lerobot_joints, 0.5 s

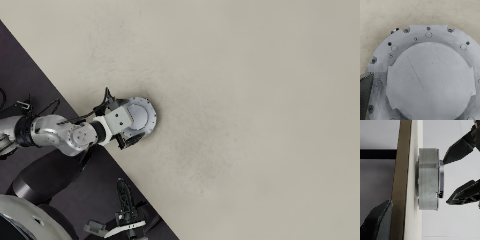R joints 1 -50 53 3 -65 -10 -44, 200 -59 22, 59 81 -1, 1 1 100, 61. L joints -35 22 -32 -12 -72 59 50, 330 17 53, 68 -30 -67, -40 -92 0, 78. Camera 305 -145 1454, 7 6 -100, 65 -76 0
{"right_j1.pos": 1.3, "right_j2.pos": -50.1, "right_j3.pos": 53.1, "right_j4.pos": 2.9, "right_j5.pos": -65.4, "right_j6.pos": -10.4, "right_j7.pos": -44.1, "right_grip.pos": 74, "left_j1.pos": -35.4, "left_j2.pos": 22.2, "left_j3.pos": -32.2, "left_j4.pos": -11.8, "left_j5.pos": -72.2, "left_j6.pos": 59.3, "left_j7.pos": 49.9, "left_grip.pos": 94}

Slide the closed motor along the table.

{"right_j1.pos": 1.3, "right_j2.pos": -50.1, "right_j3.pos": 53.1, "right_j4.pos": 2.9, "right_j5.pos": -65.4, "right_j6.pos": -10.4, "right_j7.pos": -44.1, "right_grip.pos": 75, "left_j1.pos": -34.5, "left_j2.pos": 22.5, "left_j3.pos": -34.1, "left_j4.pos": -10.0, "left_j5.pos": -68.8, "left_j6.pos": 56.6, "left_j7.pos": 46.9, "left_grip.pos": 94}
